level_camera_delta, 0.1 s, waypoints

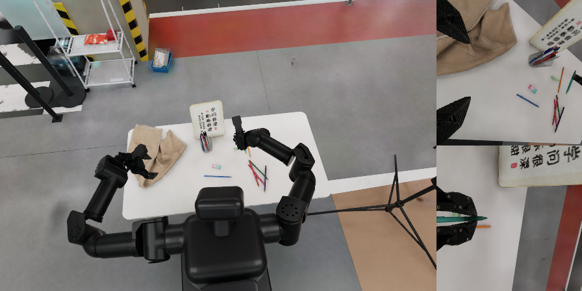R 108 1330 786, 7 81 58, 97 -18 15, 10. L -364 1269 566, 50 82 28, 47 0 -88, 95. Camera 1437, -2 88 48, 100 2 0

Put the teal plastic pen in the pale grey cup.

R436438477535483519490 L501500500500500500500
